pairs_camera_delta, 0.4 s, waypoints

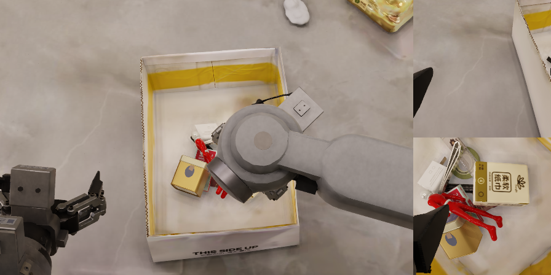R 61 41 996, 1 11 99, 69 72 -8, 86. L -193 44 876, 7 -52 85, 100 7 -3, 98. Camera 1055, 0 -39 -92

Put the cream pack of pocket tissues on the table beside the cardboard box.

R: position x=+1 y=+18 z=+58 rotation rx=-2.9 ry=+0.4 rz=+5.0 grip=-1
